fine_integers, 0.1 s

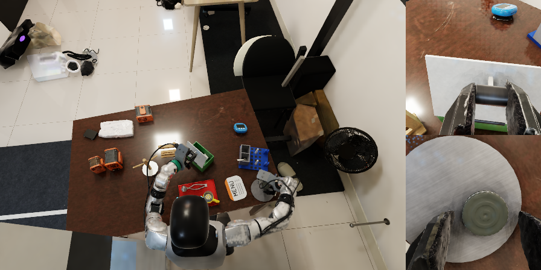R 235 -356 23, 19 30 -94, 85 -53 0, 57. L 372 18 152, 64 -65 -41, -71 -71 0, 28. Camera -32 -31 1135, 46 0 -89, -3 -100 -1
23466,-35574,2337,-25654,-14255,-4673,5675,37175,1778,15234,21576,-8963,13981,2778

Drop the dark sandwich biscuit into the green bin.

23594,-35283,2306,-25539,-14254,-4745,4400,37169,1779,15237,21583,-8968,13982,2153
